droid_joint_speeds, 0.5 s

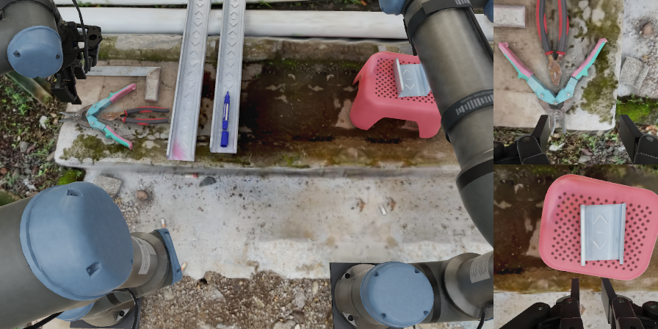R joints -86 -94 -94 -84 88 3, 519 -412 264, -4 -3 -100, 1 -100 3, 22. L joints -68 -85 -111 -77 95 108, 437 370 215, -7 6 -100, -100 -5 7, 66. Camera -34 -37 973, 36 2 -93, 2 -100 -1

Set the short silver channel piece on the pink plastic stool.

[0.00, 0.00, 0.00, 0.00, 0.00, 0.00, 0.74, 0.00, 0.00, 0.00, 0.00, 0.00, 0.00, 0.24]
